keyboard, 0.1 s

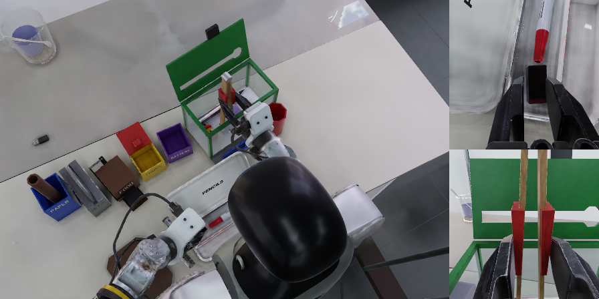R 6 805 451, -61 -5 79, 80 0 61, 25. L -56 934 196, 49 74 46, 69 0 -73, 15. Camera 968, 0 92 38, 100 0 0

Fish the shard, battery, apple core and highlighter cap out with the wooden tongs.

R> x25 L> x15
